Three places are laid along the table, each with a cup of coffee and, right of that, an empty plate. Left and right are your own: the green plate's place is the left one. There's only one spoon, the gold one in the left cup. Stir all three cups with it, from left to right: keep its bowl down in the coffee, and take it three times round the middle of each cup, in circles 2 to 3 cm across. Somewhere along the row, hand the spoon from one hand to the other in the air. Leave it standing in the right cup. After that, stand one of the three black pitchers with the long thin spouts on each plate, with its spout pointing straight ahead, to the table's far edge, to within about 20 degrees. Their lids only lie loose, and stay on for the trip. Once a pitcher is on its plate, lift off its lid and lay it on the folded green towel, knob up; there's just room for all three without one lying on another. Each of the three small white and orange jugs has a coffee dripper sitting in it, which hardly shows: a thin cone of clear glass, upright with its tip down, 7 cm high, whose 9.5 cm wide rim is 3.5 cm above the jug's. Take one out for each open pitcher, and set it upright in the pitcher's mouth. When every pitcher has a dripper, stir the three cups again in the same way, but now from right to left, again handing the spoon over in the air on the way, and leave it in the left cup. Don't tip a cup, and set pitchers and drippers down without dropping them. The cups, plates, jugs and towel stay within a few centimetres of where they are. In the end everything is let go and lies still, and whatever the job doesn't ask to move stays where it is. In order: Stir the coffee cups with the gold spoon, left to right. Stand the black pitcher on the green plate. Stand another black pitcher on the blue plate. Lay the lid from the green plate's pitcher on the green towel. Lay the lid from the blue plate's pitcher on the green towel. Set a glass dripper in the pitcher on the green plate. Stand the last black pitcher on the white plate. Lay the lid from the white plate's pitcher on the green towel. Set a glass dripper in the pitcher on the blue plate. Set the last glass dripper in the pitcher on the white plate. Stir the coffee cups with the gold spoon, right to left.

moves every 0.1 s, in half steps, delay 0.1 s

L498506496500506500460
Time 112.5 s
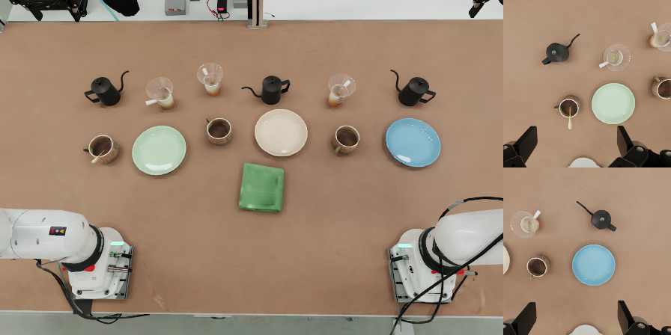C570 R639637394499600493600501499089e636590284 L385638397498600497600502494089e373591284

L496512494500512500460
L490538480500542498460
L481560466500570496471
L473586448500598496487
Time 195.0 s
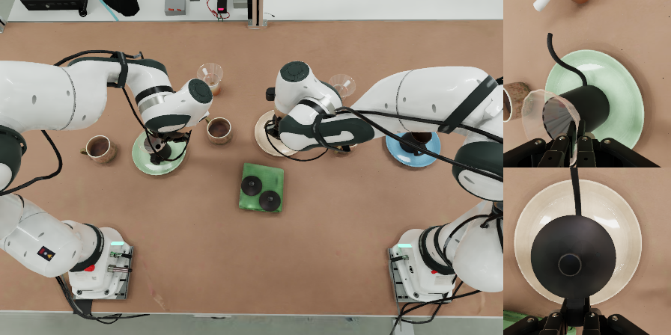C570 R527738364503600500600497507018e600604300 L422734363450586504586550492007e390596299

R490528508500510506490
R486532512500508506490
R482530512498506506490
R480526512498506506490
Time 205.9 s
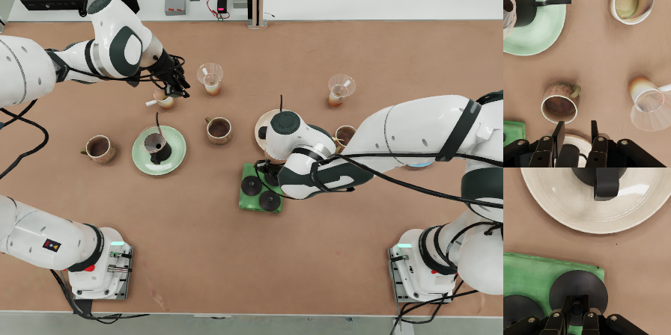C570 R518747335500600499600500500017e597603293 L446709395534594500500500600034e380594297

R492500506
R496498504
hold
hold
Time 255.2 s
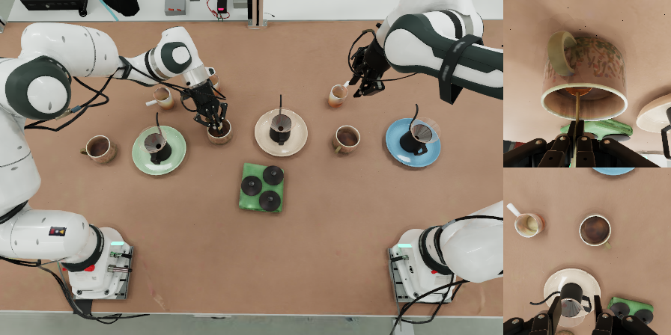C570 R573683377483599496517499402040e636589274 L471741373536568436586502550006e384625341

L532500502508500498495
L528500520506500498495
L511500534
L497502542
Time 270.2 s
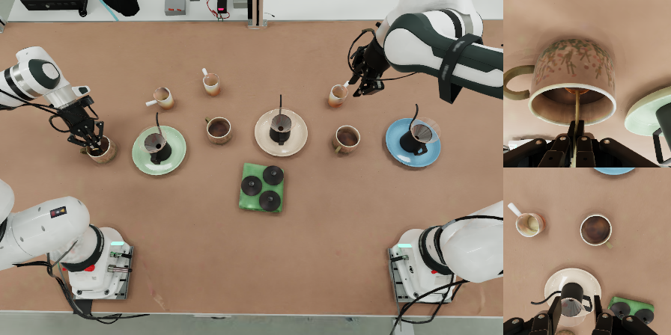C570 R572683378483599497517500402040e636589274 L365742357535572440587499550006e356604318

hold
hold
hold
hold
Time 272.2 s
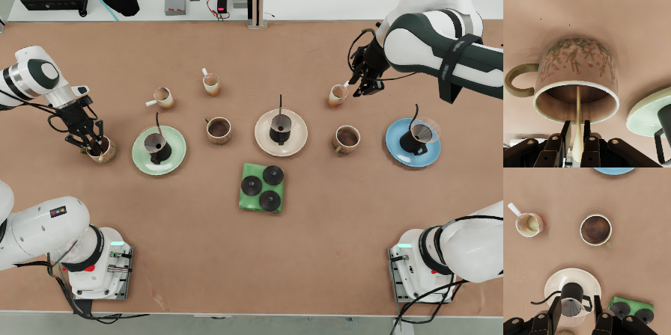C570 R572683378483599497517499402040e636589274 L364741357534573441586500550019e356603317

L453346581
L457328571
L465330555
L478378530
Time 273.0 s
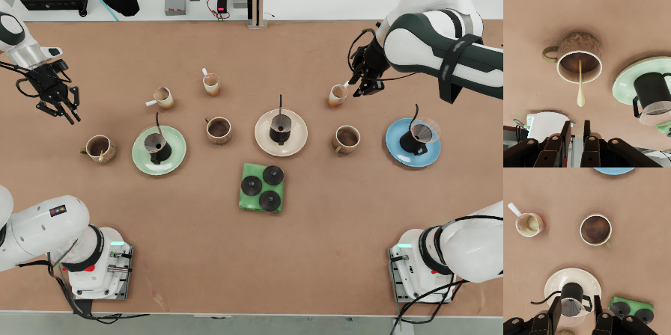C570 R572683378483599497517499402040e636589274 L357712370535573442587498550019e357600312

L496488498
L496488498
L496488498
L496488500
L496490502
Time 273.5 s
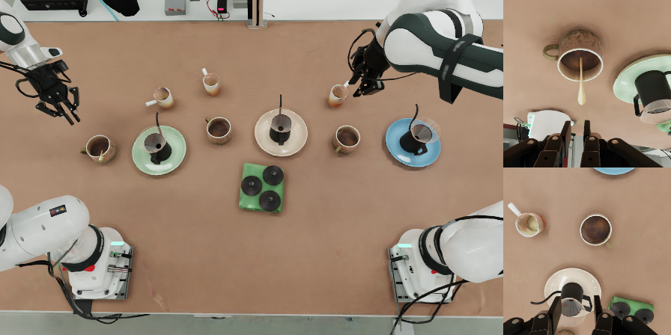C570 R572683378483599497517499402040e636589274 L357711369535573441587498549019e357600312

L498492504
L500496504
hold
hold
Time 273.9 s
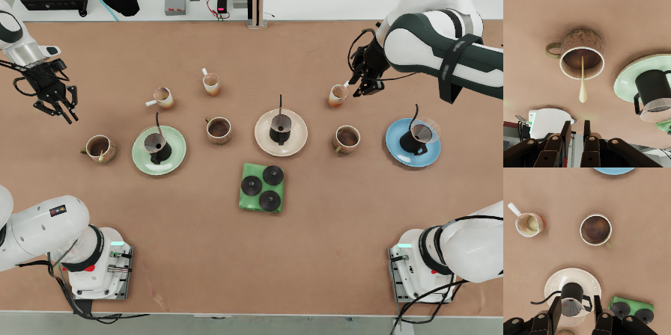C570 R572683378483599497517499402040e636589274 L356710370535572441587499550019e357600312

hold
hold
hold
hold
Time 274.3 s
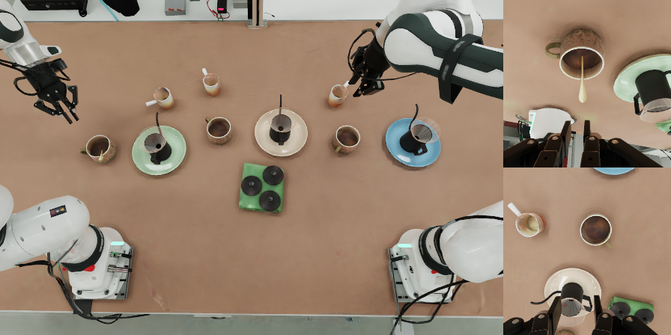C570 R572683378483599497517499402040e636589274 L356710370535573440587500550019e357600312

hold
hold
hold
hold
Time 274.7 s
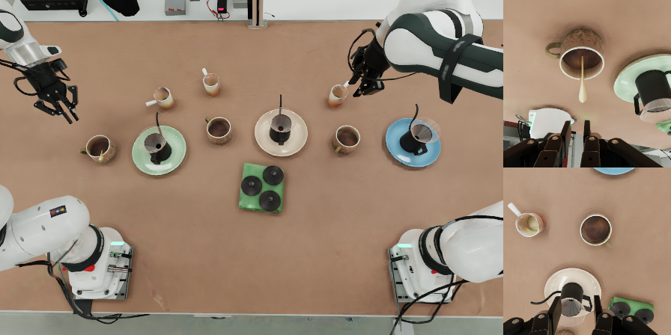C570 R572683378483599497517499402040e636589274 L356710370534573440587500550019e357600312

hold
hold
hold
hold
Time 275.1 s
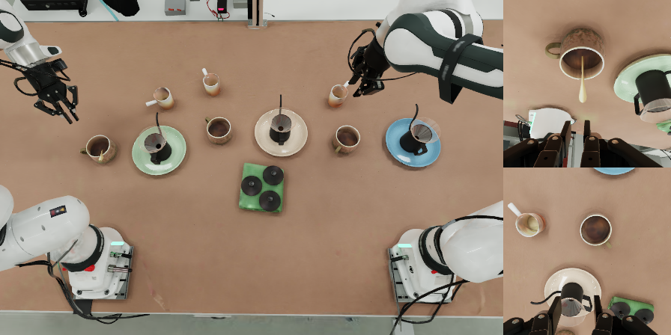C570 R572683378483599497517499402040e636589274 L356710370535572440587500550019e357600312

hold
hold
hold
hold
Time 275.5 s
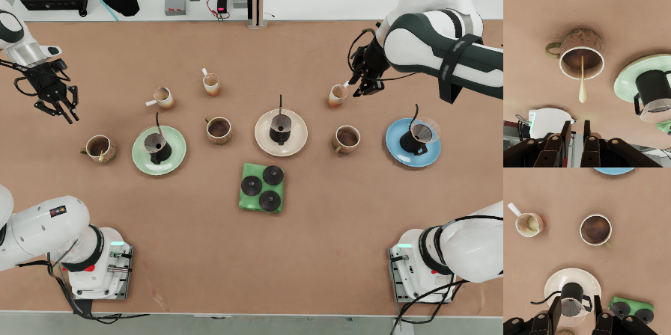C570 R572683378483599497517499402040e636589274 L356710370535572440587500550019e357600312

done
